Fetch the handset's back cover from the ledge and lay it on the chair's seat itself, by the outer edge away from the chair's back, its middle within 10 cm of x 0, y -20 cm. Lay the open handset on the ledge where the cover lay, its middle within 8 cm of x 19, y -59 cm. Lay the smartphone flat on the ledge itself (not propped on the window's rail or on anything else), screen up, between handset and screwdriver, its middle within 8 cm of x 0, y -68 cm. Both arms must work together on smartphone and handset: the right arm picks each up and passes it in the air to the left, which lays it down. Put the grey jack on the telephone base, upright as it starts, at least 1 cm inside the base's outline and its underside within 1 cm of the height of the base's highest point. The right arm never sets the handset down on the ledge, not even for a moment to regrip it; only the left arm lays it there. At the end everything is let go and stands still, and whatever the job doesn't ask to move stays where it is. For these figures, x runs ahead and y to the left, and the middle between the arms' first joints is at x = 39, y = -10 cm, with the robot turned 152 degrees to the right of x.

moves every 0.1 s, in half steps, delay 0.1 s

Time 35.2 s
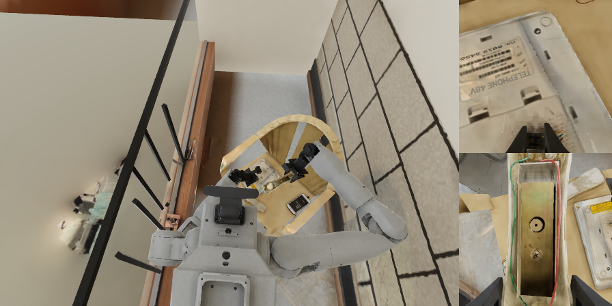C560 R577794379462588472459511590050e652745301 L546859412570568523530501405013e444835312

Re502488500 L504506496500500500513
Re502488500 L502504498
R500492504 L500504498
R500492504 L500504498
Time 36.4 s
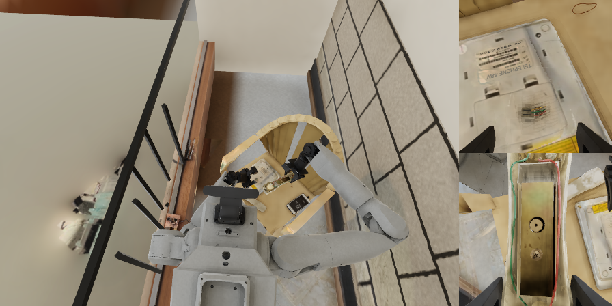C560 R577793379462588471458512590050e652744301 L537849406570565530536503407065e442837300

Re502486500 L390484391505478494500e447500328
R502492504 L382478382507476493500e451486305
R500492504 L369470377509474493500e452472287
L358464361511474491500e448454268
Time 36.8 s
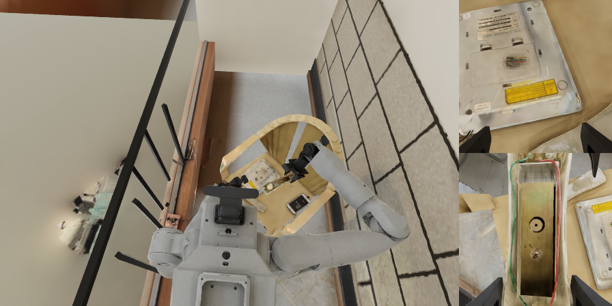C560 R577793379462588472458511590050e652742302 L524847392569562538545504411069e434838279

R502508496 L362466363511474491500e453442271
R500504498 L362468367511474493500e455432275
R500502500 L384472385507480493500e464436308
L404474404508484495500e473442342
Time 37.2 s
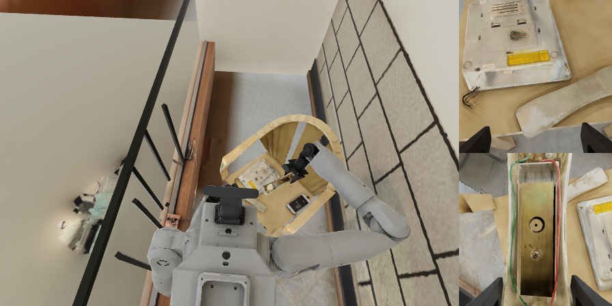C560 R577794379462588471458512590050e652742302 L511844381567558546553506415069e430835258

R486518505 L430480428506488498500e482454383
R474536506500498500490 L456488450502492498500e491466420
R451566514500494500490 L482496471e499482460
R431592516498490498490 L497498492
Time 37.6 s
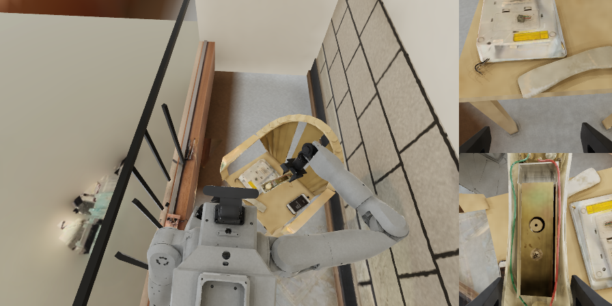C560 R574796381462589473458509590050e651743304 L500842370565556552559507419069e428828241

R415612517496486498490 L500496504
R411616520496486498490
R410618522498486500490
R409618520498486500490
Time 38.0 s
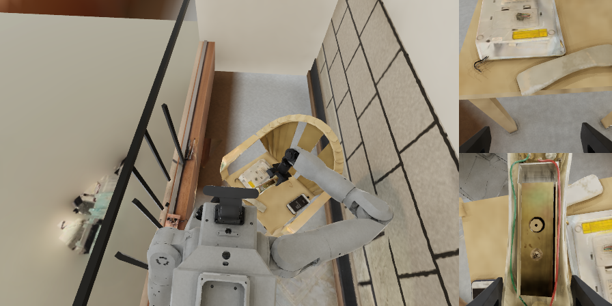C560 R559817384465588469451511587050e645751318 L500842370565556552559507419069e428828240

R410616522498488500490
R410616522498488498490e432584572
R415604519498488500490e433586558 Le516500495
R419600513498488502490e432582550 Le518500495
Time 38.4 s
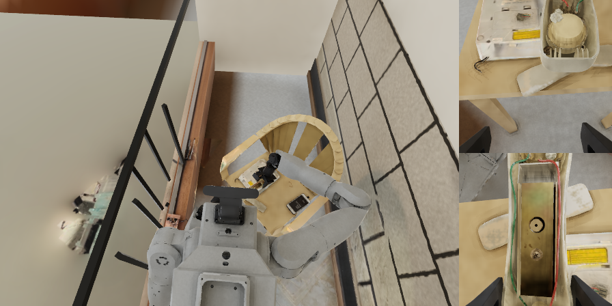C560 R544837390467589468445510583050e634762332 L500841370565556552558507419069e428828240

R440582503496490500490
R455550496496494500490
R480520500
R497502506
